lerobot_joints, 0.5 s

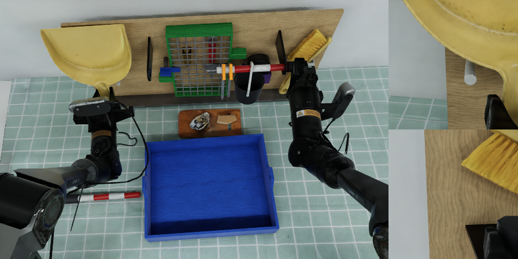R joints 20 97 -47 34 -45 66, 471 -221 239, 99 -5 -9, -9 0 -100, 24. L joints -20 110 -43 -31 -58 14, 476 246 146, 98 14 -15, 14 -99 -2, 27. Camera 12 -9 858, 45 3 -89, 0 -100 -4
{"right_j1.pos": 19.5, "right_j2.pos": 96.8, "right_j3.pos": -47.4, "right_j4.pos": 34.2, "right_j5.pos": -45.4, "right_j6.pos": 66.5, "right_grip.pos": 24, "left_j1.pos": -19.7, "left_j2.pos": 110.3, "left_j3.pos": -43.3, "left_j4.pos": -31.3, "left_j5.pos": -58.2, "left_j6.pos": 13.8, "left_grip.pos": 27}

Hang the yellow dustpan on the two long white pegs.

{"right_j1.pos": 19.5, "right_j2.pos": 96.8, "right_j3.pos": -47.4, "right_j4.pos": 34.2, "right_j5.pos": -45.4, "right_j6.pos": 66.5, "right_grip.pos": 0, "left_j1.pos": -18.4, "left_j2.pos": 115.4, "left_j3.pos": -47.6, "left_j4.pos": -29.0, "left_j5.pos": -58.0, "left_j6.pos": 12.9, "left_grip.pos": 0}
